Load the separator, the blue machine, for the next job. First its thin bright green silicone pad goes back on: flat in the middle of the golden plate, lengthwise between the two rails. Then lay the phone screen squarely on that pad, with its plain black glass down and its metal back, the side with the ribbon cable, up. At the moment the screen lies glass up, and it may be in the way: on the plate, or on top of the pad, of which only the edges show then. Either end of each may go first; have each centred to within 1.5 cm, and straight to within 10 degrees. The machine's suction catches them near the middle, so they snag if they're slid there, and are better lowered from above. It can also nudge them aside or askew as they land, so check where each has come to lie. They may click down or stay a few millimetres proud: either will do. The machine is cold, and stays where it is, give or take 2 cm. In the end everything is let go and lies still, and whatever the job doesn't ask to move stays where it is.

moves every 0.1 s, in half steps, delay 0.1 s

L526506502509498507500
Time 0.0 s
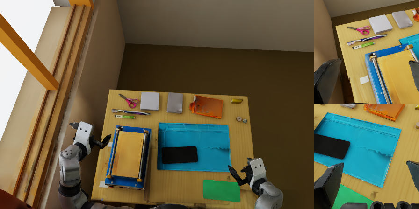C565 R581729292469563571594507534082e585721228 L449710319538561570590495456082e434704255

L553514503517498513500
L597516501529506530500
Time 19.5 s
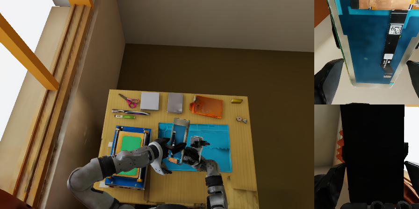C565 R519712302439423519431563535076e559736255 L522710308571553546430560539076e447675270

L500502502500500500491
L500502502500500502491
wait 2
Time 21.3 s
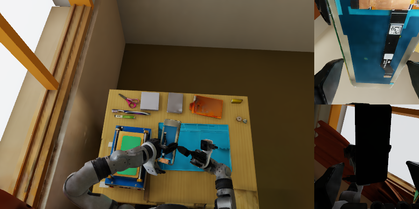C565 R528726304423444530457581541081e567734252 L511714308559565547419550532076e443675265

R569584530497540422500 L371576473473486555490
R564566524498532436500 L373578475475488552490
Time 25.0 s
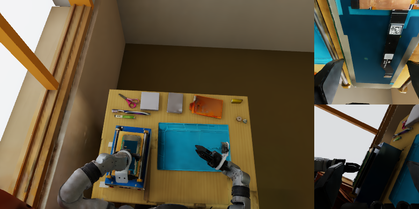C565 R542742309415489552514589543081e576730245 L473743302506593535401502512076e438682261

L496508496
L496508496
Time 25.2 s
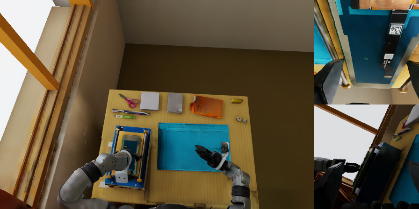C565 R542742309415489552514589543081e576730245 L473743302506594535401502512076e438682261

L497508494
L497508494
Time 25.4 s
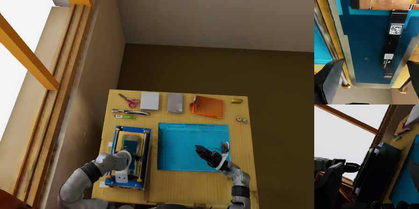C565 R542742309415489552514589543081e576730245 L473743302506594535401502512076e438682261

L496508496
L496508496
L496508496
L495508494
L497508494
L497508494
L496508496
L496508496496498500514
L495508494496498500506
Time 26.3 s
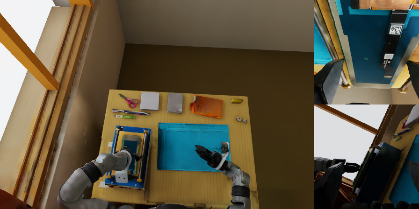C565 R542742309415489552514589543081e576730245 L473743302506594535401502512076e438682261

L497508494496498500505
L494508497
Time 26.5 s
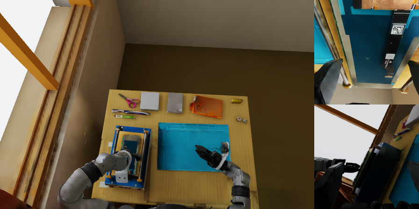C565 R542742309415489552514589543081e576730245 L473743302507594535401503512079e438682261

L494508497
L494508497
L494500497
L493490495
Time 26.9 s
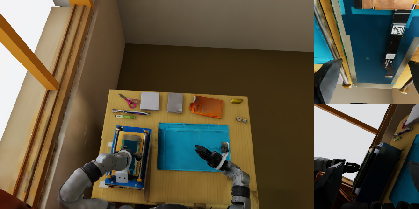C565 R542742309415489552514589543081e576730245 L473743302507594534401503512080e438682261

L493462495
L498438498
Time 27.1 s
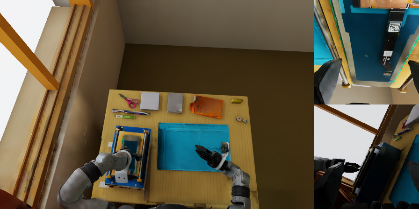C565 R542742309415489552514589543081e576730245 L473742302506594534401502512080e438681260

L492418497
L485414493
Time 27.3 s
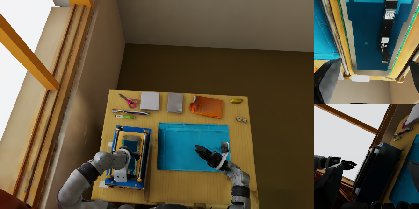C565 R542742309415489552514589543081e576730245 L472735302505594534401501511080e438680259

L487444493
L495476494
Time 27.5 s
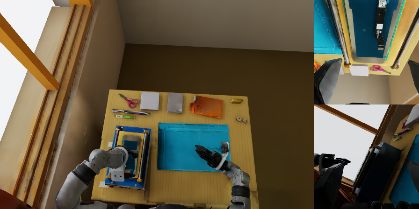C565 R542742309415489552514589543081e576730245 L471728302505594534401501511080e438679257

L498496496
hold
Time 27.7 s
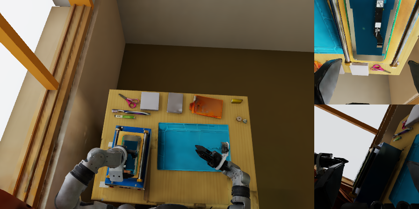C565 R542742309415489552514589543081e576730245 L470727301505594533401502511080e438679257

hold
hold
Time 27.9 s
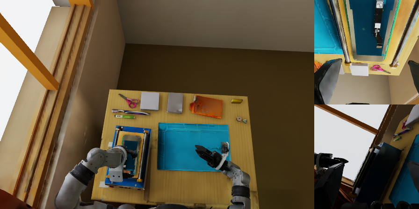C565 R542742309415489552514589543081e576730245 L470727301505594533401502511080e438679257

hold
hold
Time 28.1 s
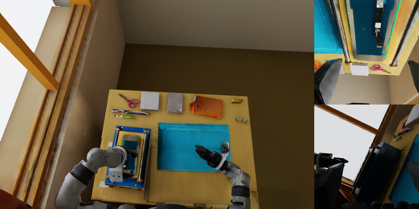C565 R542742309415489552514589543081e576730245 L470726301506594533401502511080e438678257

hold
hold
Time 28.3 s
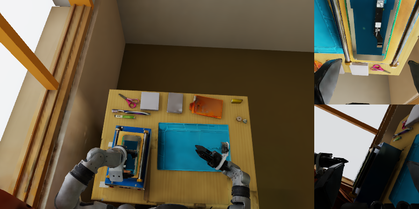C565 R542742309415489552514589543081e576730245 L470726301506594533401502511080e438678257

hold
hold
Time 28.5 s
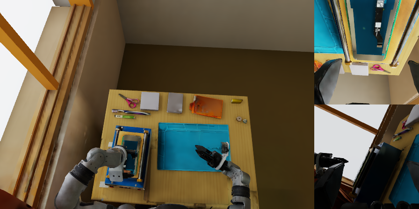C565 R542742309415489552514589543081e576730245 L470726301506594533401502511080e438678257

hold
hold
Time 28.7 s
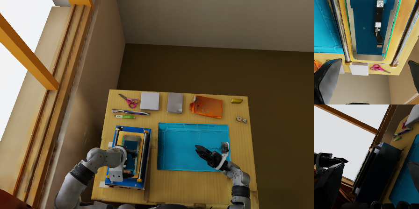C565 R542742309415489552514589543081e576730245 L470726301506594533401502511080e438678257

hold
hold
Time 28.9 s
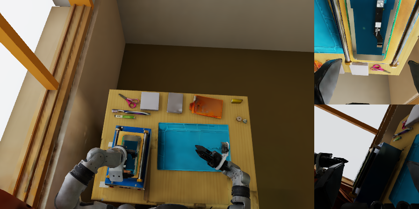C565 R542742309415489552514589543081e576730245 L470726301506594533401502511080e438678257

done
